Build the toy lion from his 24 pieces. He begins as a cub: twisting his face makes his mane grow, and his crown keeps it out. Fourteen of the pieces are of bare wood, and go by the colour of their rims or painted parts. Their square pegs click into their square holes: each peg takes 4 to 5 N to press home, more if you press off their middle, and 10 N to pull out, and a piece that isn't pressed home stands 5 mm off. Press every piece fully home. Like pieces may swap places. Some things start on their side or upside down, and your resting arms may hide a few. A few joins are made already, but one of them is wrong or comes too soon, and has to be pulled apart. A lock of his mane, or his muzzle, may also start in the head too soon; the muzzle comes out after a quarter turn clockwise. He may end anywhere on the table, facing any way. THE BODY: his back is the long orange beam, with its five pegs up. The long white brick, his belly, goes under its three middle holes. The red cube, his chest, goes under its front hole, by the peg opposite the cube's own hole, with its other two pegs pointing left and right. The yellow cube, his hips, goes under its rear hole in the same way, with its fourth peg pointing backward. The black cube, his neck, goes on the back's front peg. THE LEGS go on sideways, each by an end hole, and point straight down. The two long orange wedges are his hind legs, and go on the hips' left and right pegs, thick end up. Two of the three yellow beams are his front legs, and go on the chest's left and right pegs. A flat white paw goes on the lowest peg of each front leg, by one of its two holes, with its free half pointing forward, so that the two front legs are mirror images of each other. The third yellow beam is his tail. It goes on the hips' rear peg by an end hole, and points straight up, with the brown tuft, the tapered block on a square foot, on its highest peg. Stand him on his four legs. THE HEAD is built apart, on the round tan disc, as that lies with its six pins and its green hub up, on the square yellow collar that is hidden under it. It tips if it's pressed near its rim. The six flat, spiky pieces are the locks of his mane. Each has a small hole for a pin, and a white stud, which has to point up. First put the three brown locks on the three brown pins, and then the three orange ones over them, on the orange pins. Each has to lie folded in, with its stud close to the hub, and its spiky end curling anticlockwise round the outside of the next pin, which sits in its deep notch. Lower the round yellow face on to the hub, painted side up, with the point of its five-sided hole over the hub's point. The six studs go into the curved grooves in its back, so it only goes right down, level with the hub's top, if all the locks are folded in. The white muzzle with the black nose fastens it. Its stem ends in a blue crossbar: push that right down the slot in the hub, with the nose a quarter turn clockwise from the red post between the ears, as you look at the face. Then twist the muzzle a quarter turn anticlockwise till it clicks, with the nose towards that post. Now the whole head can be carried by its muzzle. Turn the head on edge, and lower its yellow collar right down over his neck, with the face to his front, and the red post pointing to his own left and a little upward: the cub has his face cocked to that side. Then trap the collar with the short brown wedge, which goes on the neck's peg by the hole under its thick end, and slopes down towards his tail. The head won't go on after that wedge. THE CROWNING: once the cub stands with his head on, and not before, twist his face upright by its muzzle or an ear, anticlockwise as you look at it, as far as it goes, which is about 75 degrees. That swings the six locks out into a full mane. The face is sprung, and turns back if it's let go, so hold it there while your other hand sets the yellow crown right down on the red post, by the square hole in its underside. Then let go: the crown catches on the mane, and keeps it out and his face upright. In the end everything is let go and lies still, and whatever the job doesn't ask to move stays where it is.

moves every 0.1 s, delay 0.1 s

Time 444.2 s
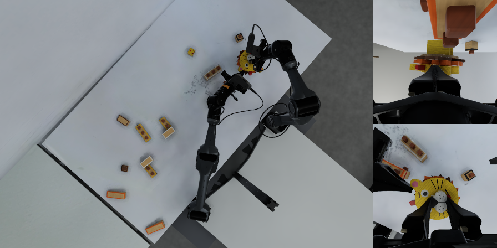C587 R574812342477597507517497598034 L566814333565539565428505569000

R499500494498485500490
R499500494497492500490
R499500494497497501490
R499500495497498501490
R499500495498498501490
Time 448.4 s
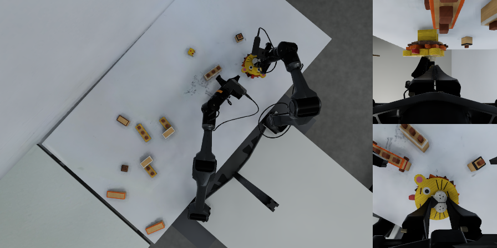C587 R582816339478597502522503598034 L559807326565539565428505569000

R499504504 L500497498
R499502504 L500497499
R499501503 L500497499
R499501503 L500496499
R499501503 L500496499
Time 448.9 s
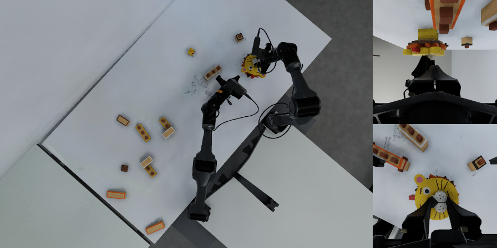C587 R582817339477597503522502597034 L559807326565539565428505569000

R499501503 L500496499
R499501503 L500497499
R499501503 L500497499
R499501503 L500496499
R500501503 L500496499
R500501502 L500497499
L500497499
L500497499
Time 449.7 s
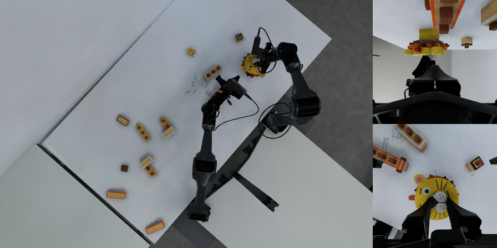C587 R582817340477597504523501597034 L559807326565539565428505569000

L500496499
L500496499
L500497499
L500497499
L500497499
L500497499
L500497499
L500497499
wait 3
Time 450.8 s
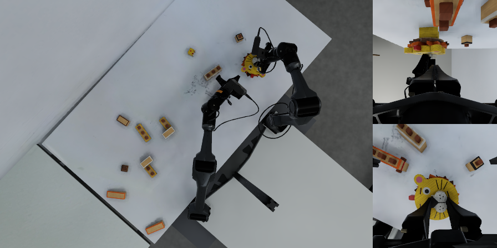C587 R582817340477597504523501597034 L559806326565539565428504569000

hold
R500500500500500500518 L485500499499497501540
R500500500500500500518 L470499499498495501540
R500500500500500500514 L465498500498494501540
L459497500498492502525
L457498498497492502511
L459498496497492502500
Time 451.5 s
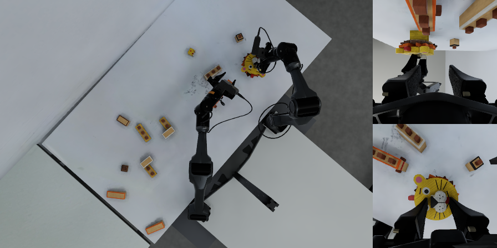C587 R582817340477597505523501597050 L546805325560541569423506563053

L458499494497492502500
L457499493497492502500
L456500492497491502500
L470500495498494502500
L470501493498494502500
